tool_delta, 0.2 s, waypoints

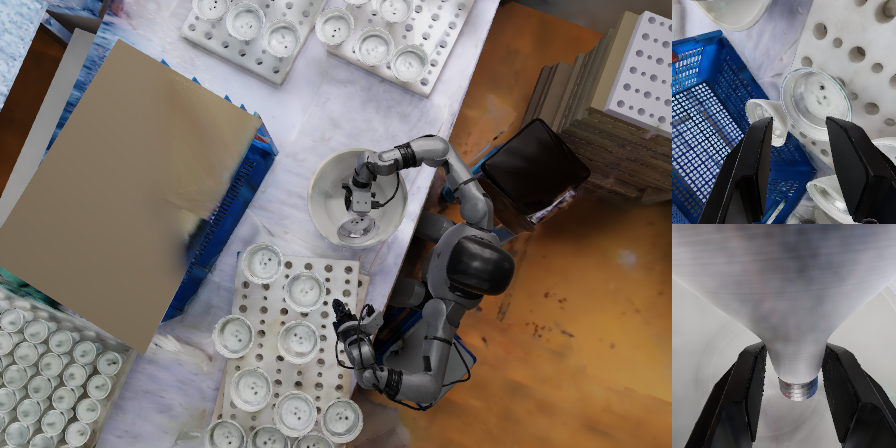R 46 1340 155, -14 79 -59, -99 -14 5, 32. L -2 1231 -113, -30 78 55, 19 62 -76, 33. Camera 1504, 0 100 8, 100 0 0

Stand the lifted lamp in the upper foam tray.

R531513500498515505468 L521468502509510508501
